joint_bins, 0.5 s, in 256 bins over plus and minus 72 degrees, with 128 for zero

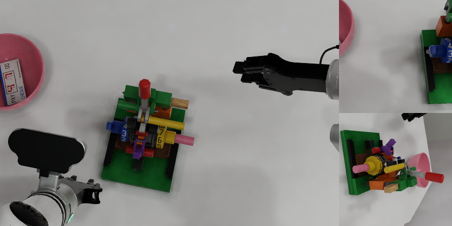R joints 67 58 -25 77 -124 -51 -58, 408 -134 233, 35 77 -53, 22 48 85, 25. L joints -74 -78 4 -123 -28 57 -295, 283 140 113, 35 -11 -93, -29 -96 0, 24. Camera 102 9 1035, 30 -3 -95, -9 -100 0

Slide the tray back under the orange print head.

128 128 128 128 128 128 128 100 128 129 128 127 128 128 128 100
